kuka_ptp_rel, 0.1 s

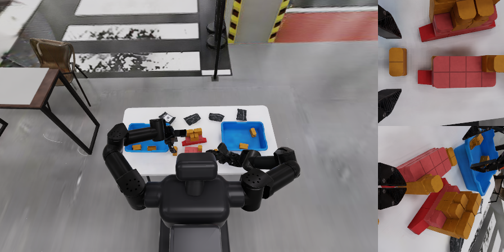R joints -63 -57 119 -100 -59 -13 -6, 399 -105 82, 47 67 -58, 81 -58 -1, 2. L joints -82 39 -108 -96 35 40 -39, 442 122 98, -1 -23 -97, -100 6 0, 77. Camera -197 2 1437, 52 2 -86, 0 -100 -2

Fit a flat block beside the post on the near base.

R: PTP_REL {A1 0.32, A2 0.38, A3 0.03, A4 0.44, A5 0.31, A6 -0.44, A7 -0.02}
R: GRIP(1.7)
L: PTP_REL {A1 -0.18, A2 -0.12, A3 -0.40, A4 0.03, A5 -0.35, A6 0.47, A7 -0.08}
L: GRIP(77.5)
